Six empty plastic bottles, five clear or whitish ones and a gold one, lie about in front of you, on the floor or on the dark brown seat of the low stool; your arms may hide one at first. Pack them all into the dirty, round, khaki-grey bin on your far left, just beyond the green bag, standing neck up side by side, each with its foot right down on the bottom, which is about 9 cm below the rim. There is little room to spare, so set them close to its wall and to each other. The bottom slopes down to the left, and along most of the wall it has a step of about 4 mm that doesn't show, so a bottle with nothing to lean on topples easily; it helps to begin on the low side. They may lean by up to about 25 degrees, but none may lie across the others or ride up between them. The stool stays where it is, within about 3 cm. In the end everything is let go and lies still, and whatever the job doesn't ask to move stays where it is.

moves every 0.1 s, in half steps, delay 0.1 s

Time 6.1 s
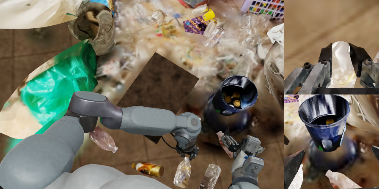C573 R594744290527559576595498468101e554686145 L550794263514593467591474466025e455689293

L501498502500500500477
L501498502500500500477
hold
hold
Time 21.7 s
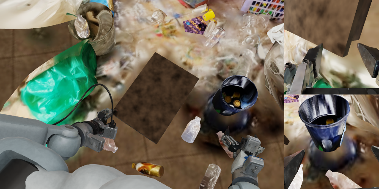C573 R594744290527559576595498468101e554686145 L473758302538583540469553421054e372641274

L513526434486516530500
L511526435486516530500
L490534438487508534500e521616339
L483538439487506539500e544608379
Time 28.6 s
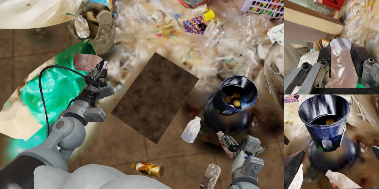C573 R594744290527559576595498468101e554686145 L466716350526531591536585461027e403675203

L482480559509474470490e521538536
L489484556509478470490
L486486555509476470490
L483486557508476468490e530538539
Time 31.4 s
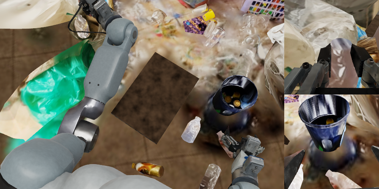C573 R594744290527559576595498468101e554686145 L438711423441526577576485563027e452696280

L490506519496496509490e477484537
L493506517497498506490e472484533
L491500516498500508490
L494504514498498508490
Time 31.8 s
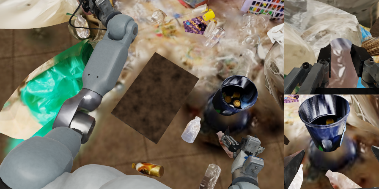C573 R594744290527559576595498468101e554686145 L437713426439525575576490565027e450694285

L493504513499498507490
L492504511498498505490e487488523
L494502506e485492515
L496496505
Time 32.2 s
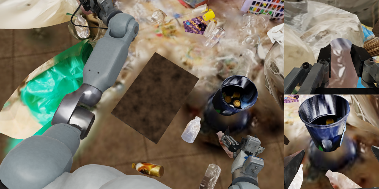C573 R594744290527559576595498468101e554686145 L436714428437524574575494566027e449692288

hold
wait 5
L503526501500492500490
L507556501498486501490
L518580500496486500490
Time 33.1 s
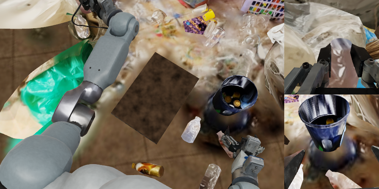C573 R594744290527559576595498468101e554686145 L436717429433523571572493569027e452690291

L514584497496488500490
L507560496496494502490
L503556496
L502556499e509484520
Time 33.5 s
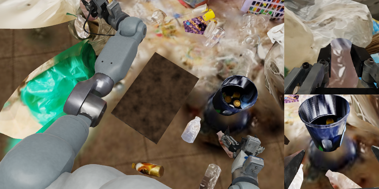C573 R594744290527559576595498468101e554686145 L437730429429523567568494573027e459686297

L504544495e505486518
L499532498
L493528499
L495530498
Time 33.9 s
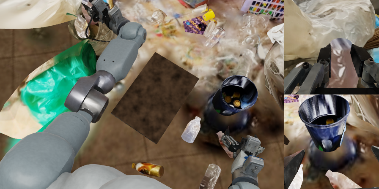C573 R594744290527559576595498468101e554686145 L437737428430523567568495573027e461684299

L494526497
L492520498
L491516496
L490512498
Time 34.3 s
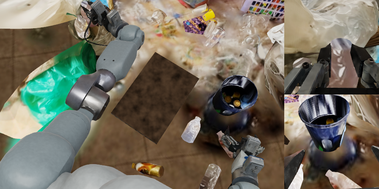C573 R594744290527559576595498468101e554686145 L435741428430523567568495573027e461683301

L487512498
L487514498
L487512498
L492508498499498498518
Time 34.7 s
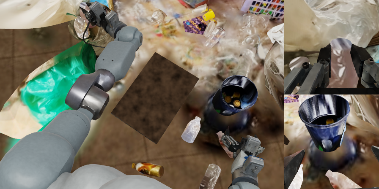C573 R594744290527559576595498468101e554686145 L434743428430523567568495573027e461683301

L495504498499498498518
L499502498499500498515
L499502498500500500505
L497504499e494496506
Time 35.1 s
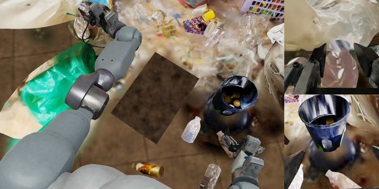C573 R594744290527559576595498468101e554686145 L433743428430523567568495573043e461682301

L499504498e494496506
L501496502
hold
L499506498
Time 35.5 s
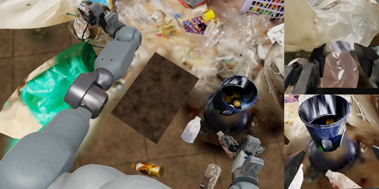C573 R594744290527559576595498468101e554686145 L433743428430523567568495573043e460682302

L499504498
hold
hold
hold
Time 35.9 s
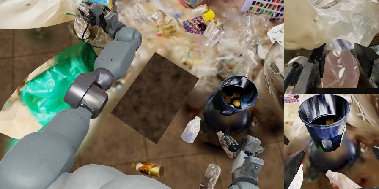C573 R594744290527559576595498468101e554686145 L433743428430523567568495573043e460682301

hold
L517478482
L538456464
L539458470507496483500
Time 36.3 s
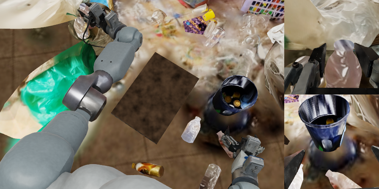C573 R594744290527559576595498468101e554686145 L435740423428524566567497574043e458685298

L526474481513490468500
L514482479514488463511
L514488470514488463511
L517488455517492464508
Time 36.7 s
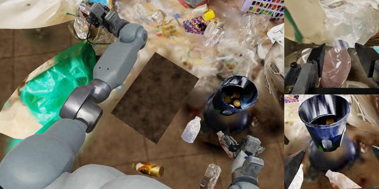C573 R594744290527559576595498468101e554686145 L439736419430534563558476578052e453691289

L521484446520498465500e456536435
L522486434518510479500e433538416
L521480432518522495500
L521490441513522500500
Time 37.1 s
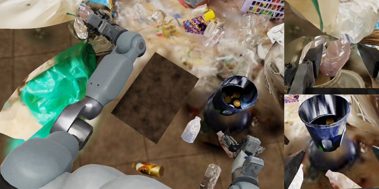C573 R594744290527559576595498468101e554686145 L443734407440537571557458570054e444697276

L518492441511524508500
L521490437512530514500
L515500451506522511500e432496452
L513502452504522512500e431490460
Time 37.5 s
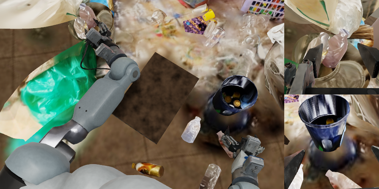C573 R594744290527559576595498468101e554686145 L446734395451529582571458557054e430699260

L518490449507528517500
L521510428502534521500
L520508431502534521500
L517504434501534522500
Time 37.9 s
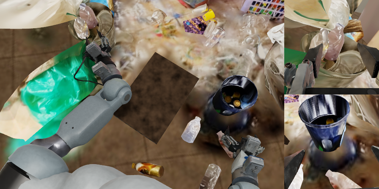C573 R594744290527559576595498468101e554686145 L449733384466519592586467539054e415695251

L519508433500534521500
L519508433498534522500e435462451
L517510434498534522500e440458455
L514512436498532522500
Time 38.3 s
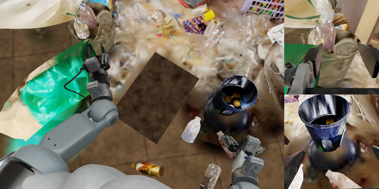C573 R594744290527559576595498468101e554686145 L453734373484517597596480519054e402688243

L513510439498532522500
L518514436495534521500
L518514436495534521500
L518514436495534521500
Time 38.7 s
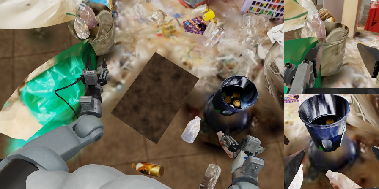C573 R594744290527559576595498468101e554686145 L456737359507518598600497493054e388676240

L518516436493534522500
L516518437492534520500
L517518439494536519500e458440506
L516518437494536519500e462442509
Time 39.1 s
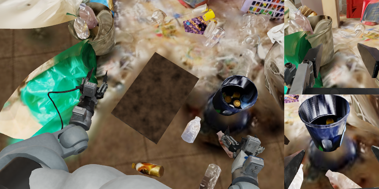C573 R594744290527559576595498468101e554686145 L460740347528524593594511469054e378664242

L513518439491534518500
L514516441491534518500
L516516440491536518500
L518520436491536516500
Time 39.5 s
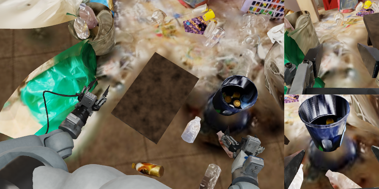C573 R594744290527559576595498468101e554686145 L462744335546534582582520446054e372652247

L518522436490536515500
L517524434490536515500
L517524434488536516500
L516524433487534514500
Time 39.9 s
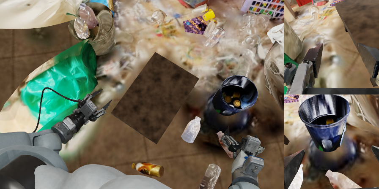C573 R594744290527559576595498468101e554686145 L466749322561546565563523425054e368642256

L519522433489534513500e496466536
L518526432487536514500
L518526432486536512500
L517528434485536510500
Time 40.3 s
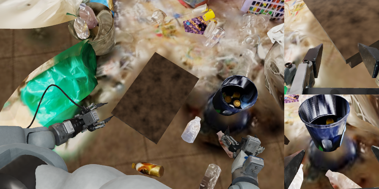C573 R594744290527559576595498468101e554686145 L469754308570557544540520410054e368636264

L519528433485534510500
L510516463492520506500
L512516462491520505500
L517526443486528508500
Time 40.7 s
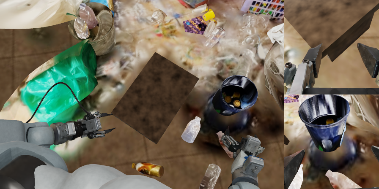C573 R594744290527559576595498468101e554686145 L472758297573563524521513403054e368634268

L512520462489520506500
L513518464488518504500
L514528445485524506500
L514522458488518504500
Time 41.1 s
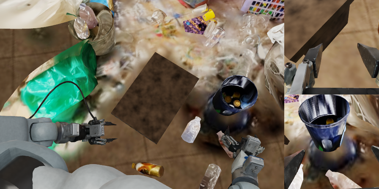C573 R594744290527559576595498468101e554686145 L475763286573568505503504400054e369637269

L515524460487518505500
L517530446483524507500
L516524458487518505500
L517526459486514503500
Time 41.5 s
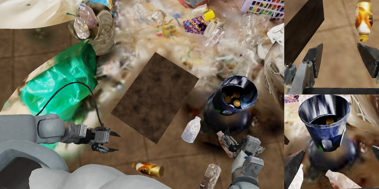C573 R594744290527559576595498468101e554686145 L477768277570571488490494401054e371644268

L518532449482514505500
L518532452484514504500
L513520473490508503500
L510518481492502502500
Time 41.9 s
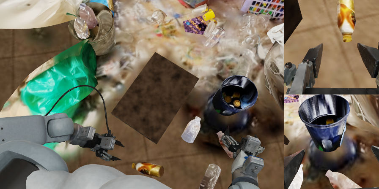C573 R594744290527559576595498468101e554686145 L480774268566571475481483403054e374652266

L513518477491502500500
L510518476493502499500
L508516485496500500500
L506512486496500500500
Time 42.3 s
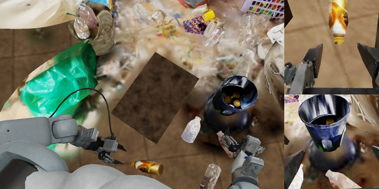C573 R594744290527559576595498468101e554686145 L481777264565570471481478404054e376656265

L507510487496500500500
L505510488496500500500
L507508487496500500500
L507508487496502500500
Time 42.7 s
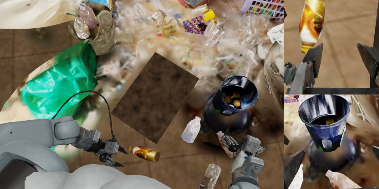C573 R594744290527559576595498468101e554686145 L482779261565569469481475405054e377659264

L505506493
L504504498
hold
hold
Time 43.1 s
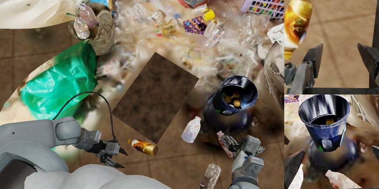C573 R594744290527559576595498468101e554686145 L483779260565569467480474406054e377660264

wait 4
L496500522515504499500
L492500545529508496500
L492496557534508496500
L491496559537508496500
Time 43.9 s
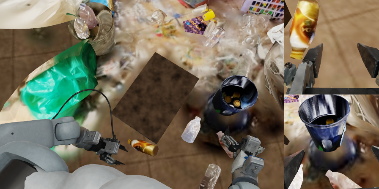C573 R594744290527559576595498468101e554686145 L482780267565572476475490404054e377658264

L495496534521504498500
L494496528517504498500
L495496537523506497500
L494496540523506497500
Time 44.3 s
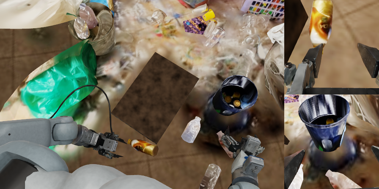C573 R594744290527559576595498468101e554686145 L481780275565574486471508405054e375656265

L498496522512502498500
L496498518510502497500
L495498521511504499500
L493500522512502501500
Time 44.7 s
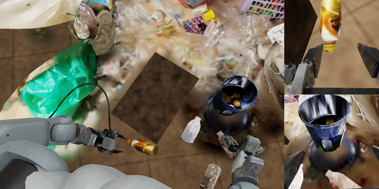C573 R594744290527559576595498468101e554686145 L480780278566574490468516406054e375655265

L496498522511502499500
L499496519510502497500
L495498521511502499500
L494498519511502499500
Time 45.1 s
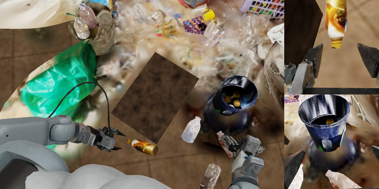C573 R594744290527559576595498468101e554686145 L480780282567574495467523408054e375654265

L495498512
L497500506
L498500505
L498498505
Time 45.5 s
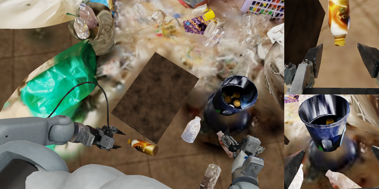C573 R594744290527559576595498468101e554686145 L479780283567574496467525409054e375654265

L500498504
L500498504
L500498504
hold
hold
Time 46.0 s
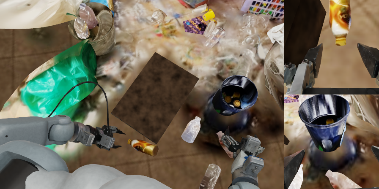C573 R594744290527559576595498468101e554686145 L479780284567574496467526409054e375655265

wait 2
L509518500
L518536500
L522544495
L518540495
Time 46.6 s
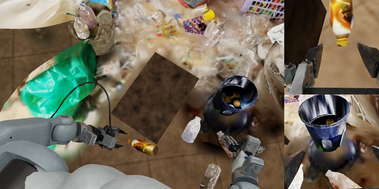C573 R594744290527559576595498468101e554686145 L482785284567574497467526409054e377659264

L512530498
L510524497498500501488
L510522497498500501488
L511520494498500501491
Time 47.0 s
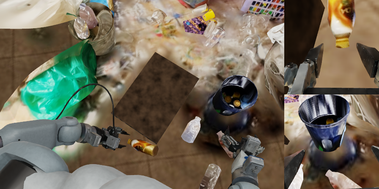C573 R594744290527559576595498468101e554686145 L484790284567574497467526409045e380664262

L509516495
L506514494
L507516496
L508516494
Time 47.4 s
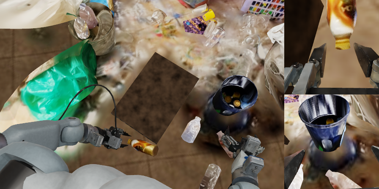C573 R594744290527559576595498468101e554686145 L485792284567574497467526409043e382667262

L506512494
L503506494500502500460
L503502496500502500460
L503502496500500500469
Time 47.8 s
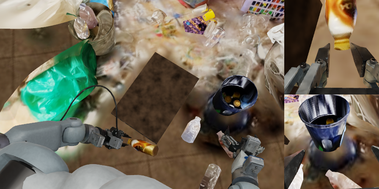C573 R594744290527559576595498468101e554686145 L486794284567574497467526409021e383668261

L503502496500500500480
L502502495500500500481
L502502495500500500481
hold
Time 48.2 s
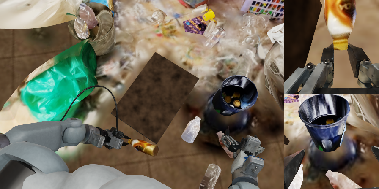C573 R594744290527559576595498468101e554686145 L486794284567574497467526409021e382668261

hold
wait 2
L499470498499502498490
L500440500499504498490
L501446506
